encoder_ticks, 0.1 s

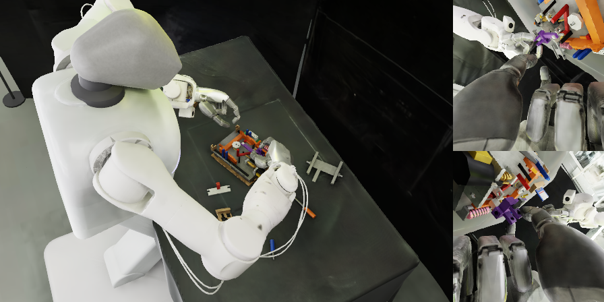R joints 60 -53 8 87 -81 -2 19, 434 -73 112, -18 74 -65, -97 -24 -2, 20, tips -47 -82 196, -44 -108 196, -27 -77 97, -8 -80 92, 11 -86 81. L joints 84 -55 -30 117 -58 -46 -12, 395 40 151, 17 -81 -56, 96 26 -9, 15, tips -44 81 193, -45 103 191, -27 78 98, -5 79 94, 13 85 84. Camera -59 -776 1223, 29 53 -80, 89 -46 1
2728,1449,2133,3039,1123,2020,2263,20,-47,-82,196,-44,-108,196,-27,-77,97,-8,-80,92,11,-86,81,3003,1418,1708,3380,1393,1524,1916,15,-44,81,193,-45,103,191,-27,78,98,-5,79,94,13,85,84

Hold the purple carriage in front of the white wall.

2724,1450,2132,3034,1120,2014,2266,0,-47,-81,196,-44,-108,196,-27,-77,97,-8,-79,92,11,-86,81,3003,1418,1708,3380,1393,1524,1916,17,-44,82,193,-45,103,191,-27,78,98,-5,79,94,13,85,84
